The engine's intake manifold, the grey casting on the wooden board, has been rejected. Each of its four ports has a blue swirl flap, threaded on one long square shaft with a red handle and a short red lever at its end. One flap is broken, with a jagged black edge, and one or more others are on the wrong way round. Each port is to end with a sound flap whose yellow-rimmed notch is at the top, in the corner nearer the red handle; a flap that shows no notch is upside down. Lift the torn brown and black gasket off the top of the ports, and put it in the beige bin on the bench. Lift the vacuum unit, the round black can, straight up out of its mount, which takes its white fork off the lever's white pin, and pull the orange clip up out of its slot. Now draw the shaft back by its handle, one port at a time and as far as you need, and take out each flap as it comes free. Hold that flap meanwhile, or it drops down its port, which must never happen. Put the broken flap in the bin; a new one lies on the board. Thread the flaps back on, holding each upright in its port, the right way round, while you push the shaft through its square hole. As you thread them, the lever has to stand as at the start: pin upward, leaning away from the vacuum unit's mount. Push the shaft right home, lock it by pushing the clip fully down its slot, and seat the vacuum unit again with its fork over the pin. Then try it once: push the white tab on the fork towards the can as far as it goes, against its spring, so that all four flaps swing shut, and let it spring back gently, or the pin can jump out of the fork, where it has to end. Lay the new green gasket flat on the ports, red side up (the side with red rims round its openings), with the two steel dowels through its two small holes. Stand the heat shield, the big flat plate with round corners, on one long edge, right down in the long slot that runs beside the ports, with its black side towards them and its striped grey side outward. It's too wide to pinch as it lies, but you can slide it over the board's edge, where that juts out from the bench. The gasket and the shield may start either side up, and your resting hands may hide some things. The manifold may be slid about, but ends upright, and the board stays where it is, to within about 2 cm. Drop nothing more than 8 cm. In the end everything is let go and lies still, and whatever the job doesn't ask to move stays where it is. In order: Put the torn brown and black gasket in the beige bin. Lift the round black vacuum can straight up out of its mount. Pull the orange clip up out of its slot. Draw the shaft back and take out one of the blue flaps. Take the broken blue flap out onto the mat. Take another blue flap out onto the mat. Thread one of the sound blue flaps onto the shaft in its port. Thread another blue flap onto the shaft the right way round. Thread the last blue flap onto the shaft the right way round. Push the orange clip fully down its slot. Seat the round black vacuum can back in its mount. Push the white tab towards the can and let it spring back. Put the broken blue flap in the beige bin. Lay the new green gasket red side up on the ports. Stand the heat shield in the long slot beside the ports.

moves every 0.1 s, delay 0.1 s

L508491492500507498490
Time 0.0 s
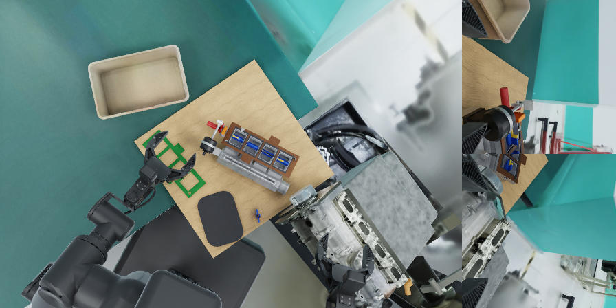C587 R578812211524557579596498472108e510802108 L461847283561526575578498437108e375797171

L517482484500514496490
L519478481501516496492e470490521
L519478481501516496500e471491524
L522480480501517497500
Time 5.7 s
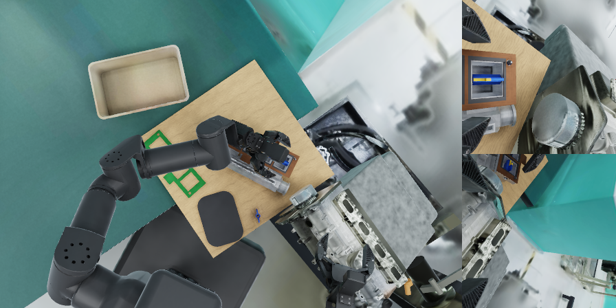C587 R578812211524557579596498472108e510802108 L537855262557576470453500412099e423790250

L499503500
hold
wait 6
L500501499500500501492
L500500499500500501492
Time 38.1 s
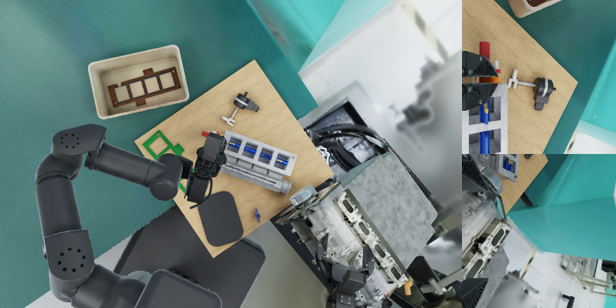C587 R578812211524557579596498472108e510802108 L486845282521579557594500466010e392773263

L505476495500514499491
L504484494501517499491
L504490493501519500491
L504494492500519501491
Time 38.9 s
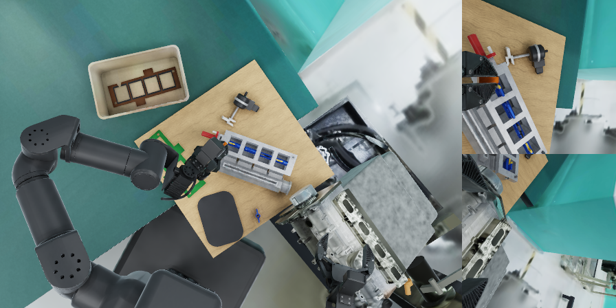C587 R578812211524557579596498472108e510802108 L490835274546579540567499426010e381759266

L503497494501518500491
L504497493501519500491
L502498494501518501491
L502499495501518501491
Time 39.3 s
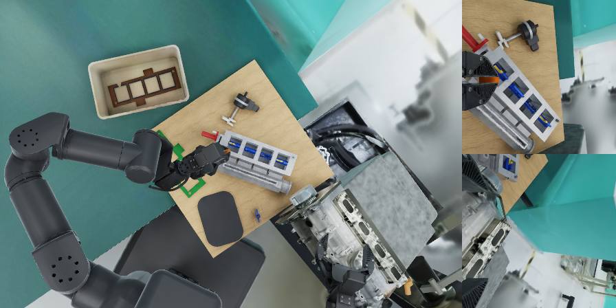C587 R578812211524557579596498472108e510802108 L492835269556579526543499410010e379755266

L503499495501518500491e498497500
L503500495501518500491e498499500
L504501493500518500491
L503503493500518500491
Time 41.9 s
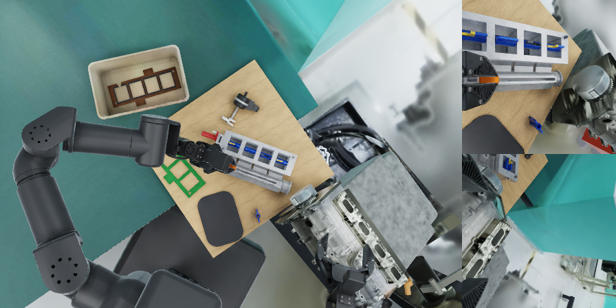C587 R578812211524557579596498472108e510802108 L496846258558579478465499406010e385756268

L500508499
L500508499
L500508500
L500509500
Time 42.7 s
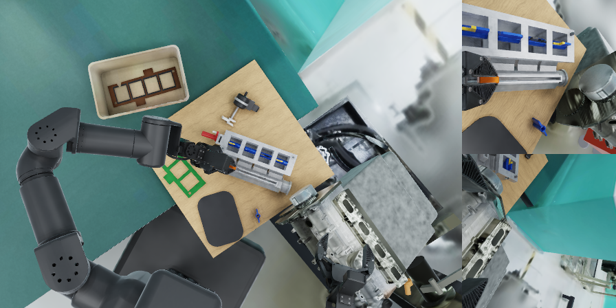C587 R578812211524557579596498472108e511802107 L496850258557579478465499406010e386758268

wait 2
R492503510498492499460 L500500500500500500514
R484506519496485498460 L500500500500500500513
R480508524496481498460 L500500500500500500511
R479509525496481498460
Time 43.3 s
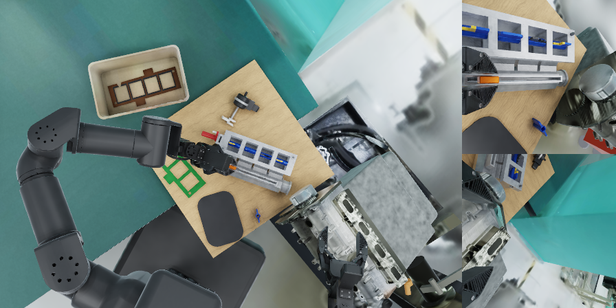C587 R574814216514559579599495485079e517800106 L496850258557579478465499406019e386758268

R480510524495481498460 L497486501
R480509524495481498460 L494471502
R481509524496481498472 L486468508505499498511
R480510524496481498486 L479473511509499496511
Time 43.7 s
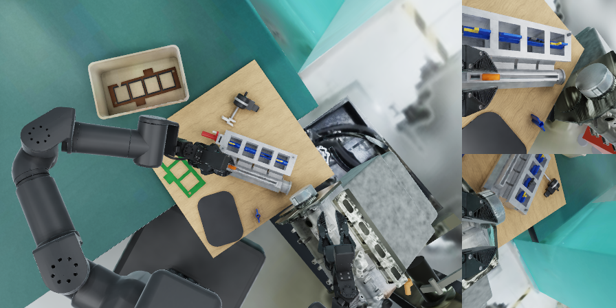C587 R566818226495564577599493513030e532796107 L494844258558579479465500406023e382755267

R481512524495481498495 L470485511511498496508
R481512524495481498500 L467491511513498496500
R482512524496481498500 L465496510515497496500
R481512524496481498500 L466497510516497496500
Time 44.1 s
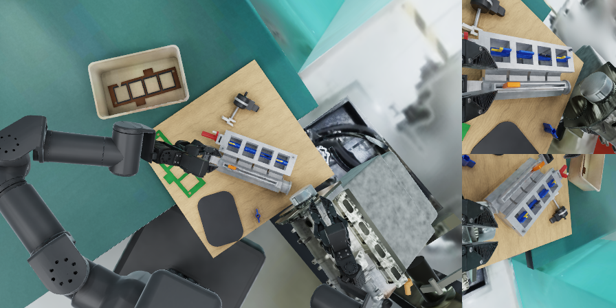C587 R558823235476569569592492539021e547792113 L483838264563578495469520407031e368750261

R481513524495482498500 L467501510516497498500
R481513525496482498500 L470504512517496498500
R482513525496481497500 L476508513517495500500
R483514524496481497500e519491540 L481512513517495501500
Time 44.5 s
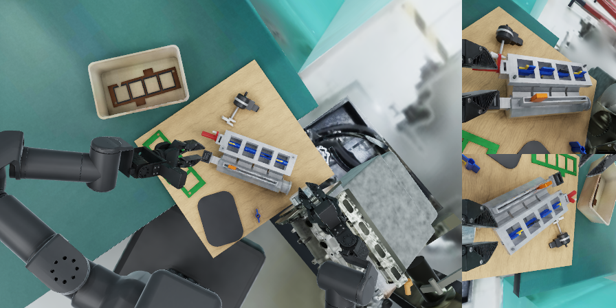C587 R549828244461573555578494563021e558788126 L471838271566573519475545414032e357748253

R483514525496481497500 L491516514517496503500
R483516525496482498500 L497522513516495506500
R483514524496483498500 L508522512514496506500
R486512520497486498500 L511521510511498506500e529529513
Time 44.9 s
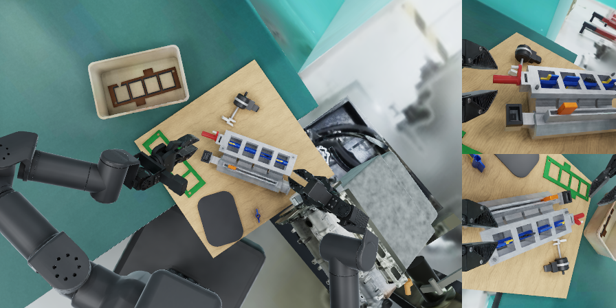C587 R542835253450578539558496581021e562786141 L468845278560568542478564427032e361753255

R489508517498489499500 L510517509509498505500e524526508
R493505510499494499500 L505510505504498503500
R495504509499495499500 L502504500
R494506508499494499500 L500500502
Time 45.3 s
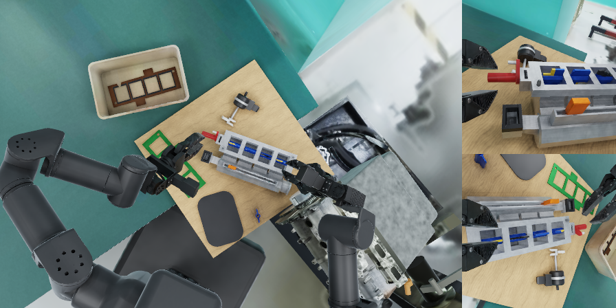C587 R538838259447580529546498589021e562785153 L471850281555567550476570433032e370761259

R494505508499494499500
R495504506499495500500
R497503506499497500500
R497503505499497499500
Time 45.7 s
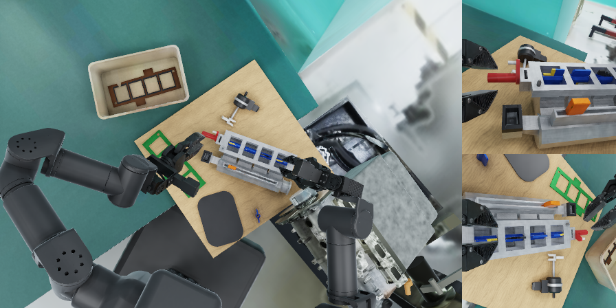C587 R536840261446580524539499592021e561785158 L471850281555567550476570433032e370761259

R496503505499496499500
R496503505499497500500
R497503504500497500500
R499501502
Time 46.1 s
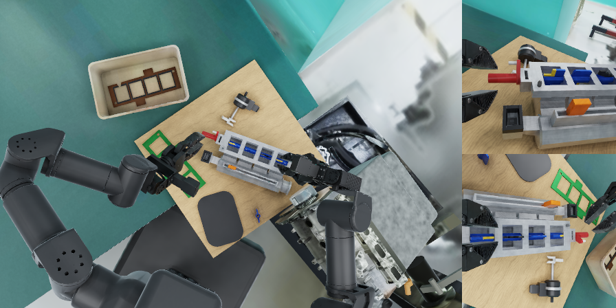C587 R535842263445581521535500594021e560785162 L471850281555567550476570433032e370761259

hold
hold
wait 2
R499507500 L504504504
R499513500 L507508508
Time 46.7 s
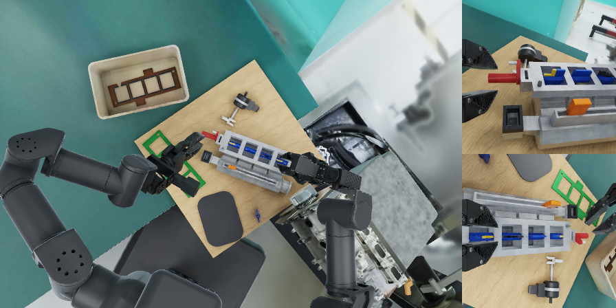C587 R535842263445581520534500594021e560785163 L471851282555567550476570433032e370761259

R500514499 L509509508
R500509499 L505506504
R500507499 L504505502
R499507499 L504505502501501500500
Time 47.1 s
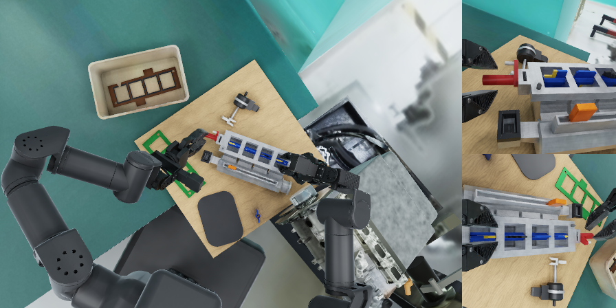C587 R535846263445581520534500594021e559785163 L474854284555567550476570433032e373763260

R500508499 L505505502
R500507500 L504505501
R500507500 L503505501
R499506499 L503505502
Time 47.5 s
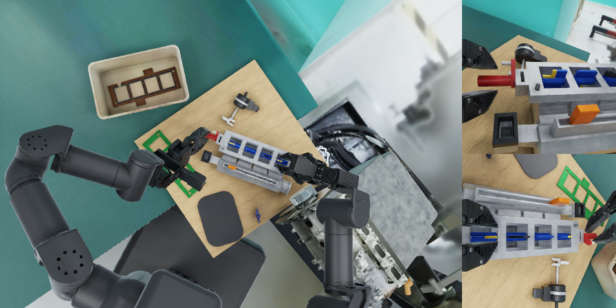C587 R535849263445581520534500594021e558786163 L475855286555566551475571434032e375764261

R499506499 L503505502
R500504499 L502503501
R500502500 L501501499
hold
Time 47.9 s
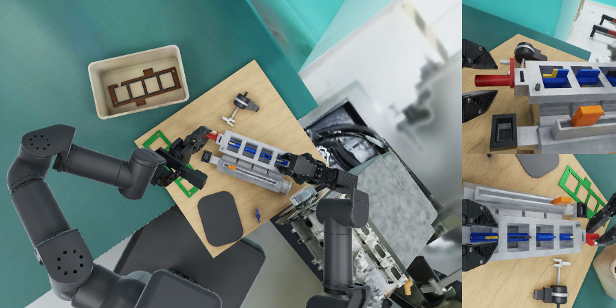C587 R535850263445581520534500594021e558786163 L476856287555567551475571434032e376764261

L501501498
hold
hold
hold
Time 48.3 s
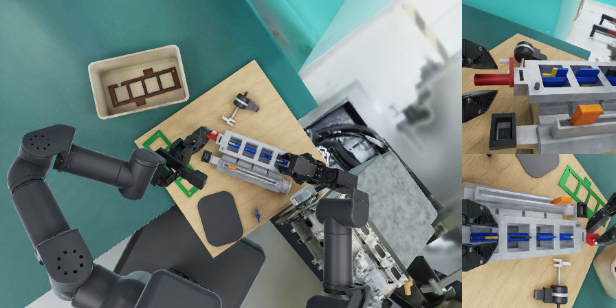C587 R535850263445581520534500594021e558786163 L476857287555567550475571434032e376765261

R500501500499501500479 L501500499500500500469
R500501500499501500479 L501499500500500500469
R500500500500500500487 L500499500500500500478
L499500500500500500485
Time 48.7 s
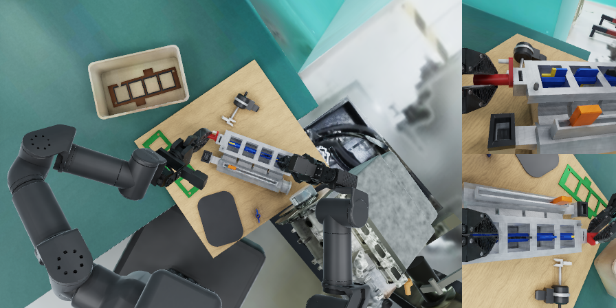C587 R535851263445581520535500594004e558786164 L477857287555567551475571434016e376765261

L500500500500500500485
L500500500500500500485
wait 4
L488500503
L477500507
L482500506
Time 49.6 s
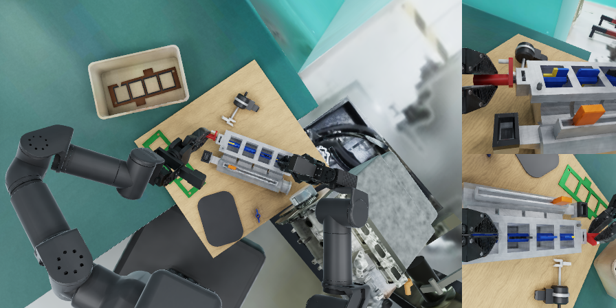C587 R535851263445581520534500594004e558786164 L474856287555566550475571434016e374764260

L484500505
L483500505
L481501506
L489501504
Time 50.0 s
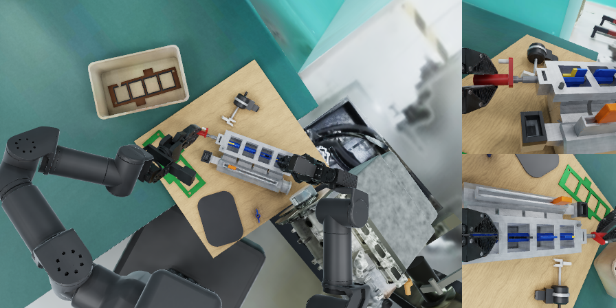C587 R535851263445581520534500594004e558786164 L468856290555566550475571434016e369760258

L490501504
L489501504
L488501504
L489501504
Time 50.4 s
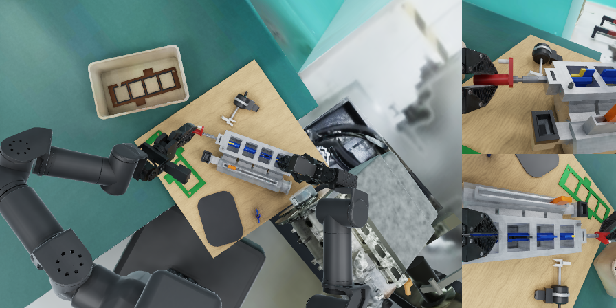C587 R535851263445581520535500594004e558786164 L464856291555566550475571434016e366759257

L490501504
L490501503
L491501503
L493501502
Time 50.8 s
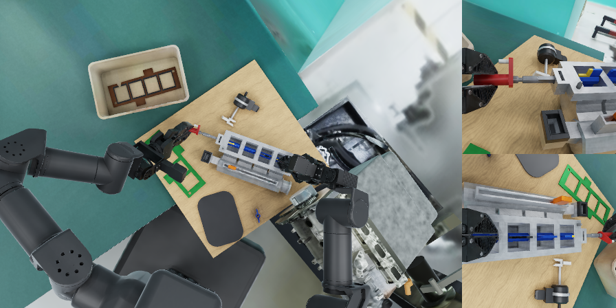C587 R535850263445581520535500594004e558786164 L461856292555566550475571434016e364758256

L496501502
L497501501
L498501501
L498501501
L498501501
L497501501
L497501501
L498501501
L498501501
L498500501
L498500501
L498501501
L498501501
L498501501
L498501501
L498501500
L498500500
L498500500
L498500500
L498500500
L498501500
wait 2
R500484500
R500469500
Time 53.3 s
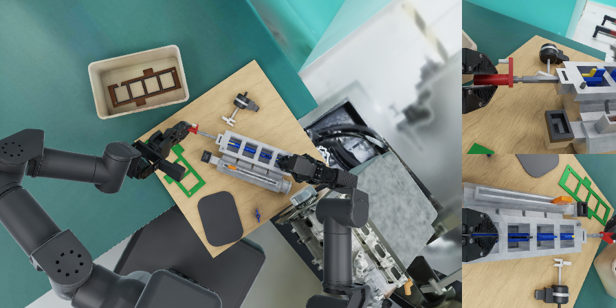C587 R535850263445581520534501594004e558786163 L460856292555566550475571434016e363757256

R498461500
R496462498
R486473491
R478481486
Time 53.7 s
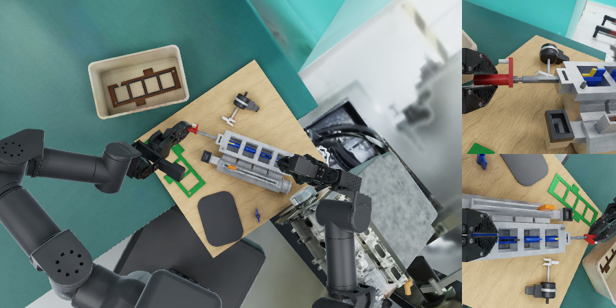C587 R533836262445581520535500594004e561784161 L460856292555566550475571434016e363757256

R471491480500501501497
R471494479
R471498478500501500497
R471501479
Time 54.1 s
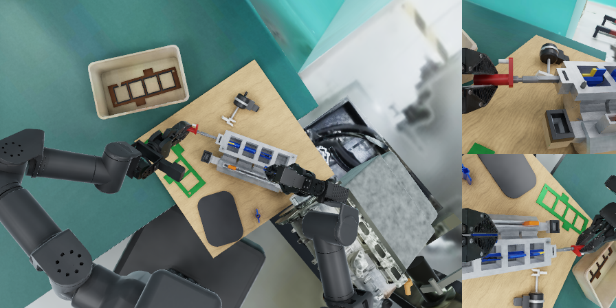C587 R522832255445581521536500593004e561786155 L460856292555566550475571434016e363757256

R470506479500501500497
R471510479
R471513478
R472516479499501501497
